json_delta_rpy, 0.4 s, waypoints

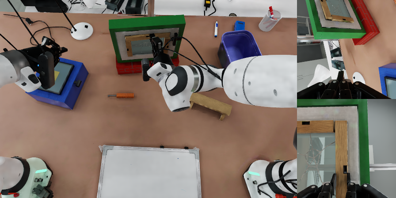R 555 -13 277, 95 32 -1, 1 1 100, 24. L 438 330 344, 73 -37 -57, -51 26 -82, 0. Camera 0 2 927, 38 0 -93, 1 -100 1

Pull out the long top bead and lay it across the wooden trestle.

{"right": {"position": {"x": -24.1, "y": -2.7, "z": 0.0}, "rotation": {"roll": 0.0, "pitch": 0.0, "yaw": 0.1}, "grip": 0.00}, "left": {"position": {"x": 0.1, "y": 0.1, "z": -0.1}, "grip": 0.00}}
